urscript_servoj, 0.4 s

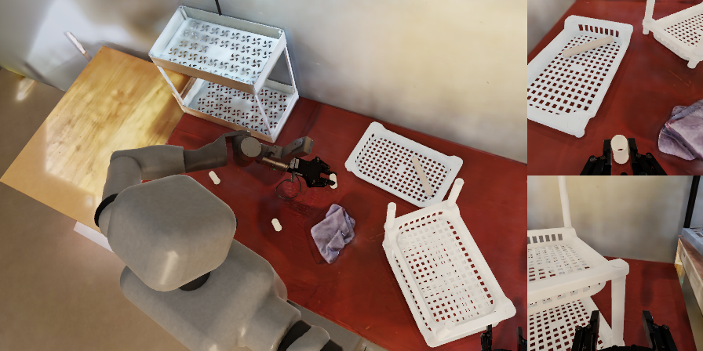R joints -54 44 36 -77 62 -31 60, 282 -518 125, 91 40 -9, 41 -91 0, 51. L joints -34 47 65 -97 -40 15 -21, 436 21 55, 33 -79 -51, -92 -39 0, 19. Camera 0 -347 1240, 25 41 -88, 57 -80 -20
servoj([-0.9496, 0.7688, 0.6315, -1.3477, 1.0855, -0.5459, 1.0538]) # right
rq_move(68) # right
servoj([-0.5993, 0.8198, 1.1289, -1.6901, -0.6998, 0.2591, -0.3747]) # left
rq_move(184) # left

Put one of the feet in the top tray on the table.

rq_move(66) # right
servoj([-0.6298, 0.8491, 1.0998, -1.7557, -0.7371, 0.3213, -0.3743]) # left
rq_move(200) # left
